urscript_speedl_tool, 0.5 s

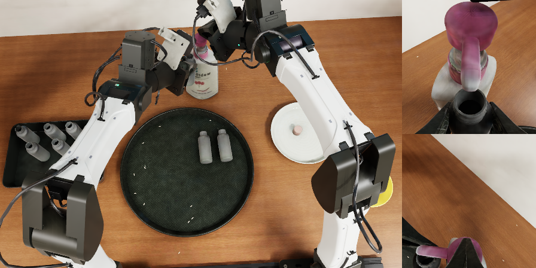R -9 614 493, -71 51 49, 57 1 82, 0. L -45 683 456, 55 55 63, 78 -6 -63, 30. Camera 891, -2 93 37, 100 2 0

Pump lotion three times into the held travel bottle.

speedl(in_tool([-0.091, 0.003, 0.045, 0.00, -0.14, 0.07]), a=5) # right
rq_move(254) # right
speedl(in_tool([0.001, 0.002, 0.000, 0.00, 0.00, 0.00]), a=5) # left
rq_move(255) # left
